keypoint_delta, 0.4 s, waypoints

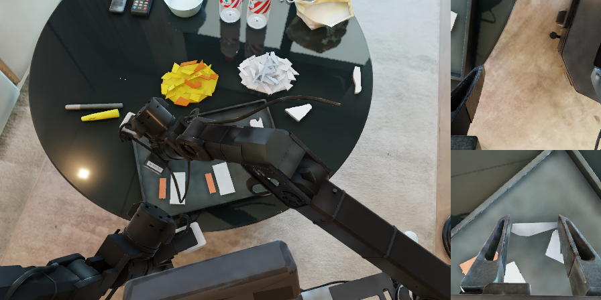R -163 765 287, -48 84 23, 43 0 90, 43. L -100 717 48, 31 94 15, 43 0 -90, 99. Camera 819, 0 94 35, 100 0 0

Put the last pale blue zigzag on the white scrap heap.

R611473594514495542477495464 L500500500502500496498500504
